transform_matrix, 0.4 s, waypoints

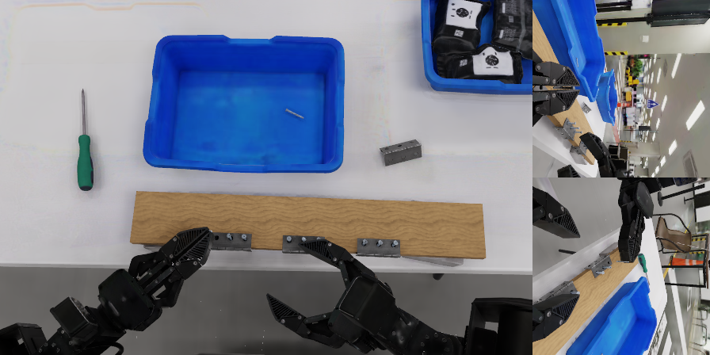R 244 21 98, 44 75 -50, 86 -51 0, 80. L 288 140 113, 69 -73 -1, -73 -69 0, 4. Camera 152 5 854, 29 6 -95, 4 -100 -5
right matrix: 0.251 0.860 0.444 0.244 0.428 -0.510 0.746 0.021 0.868 0.003 -0.497 0.098; gripper: 0.080
left matrix: 0.009 -0.726 0.688 0.288 -0.011 -0.688 -0.726 0.140 1.000 -0.001 -0.014 0.113; gripper: 0.004

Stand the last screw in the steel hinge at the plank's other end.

right matrix: 0.252 0.861 0.443 0.244 0.428 -0.509 0.747 0.021 0.868 0.001 -0.496 0.098
left matrix: -0.002 -0.720 0.694 0.290 -0.005 -0.694 -0.720 0.139 1.000 -0.005 -0.002 0.104; gripper: 0.000
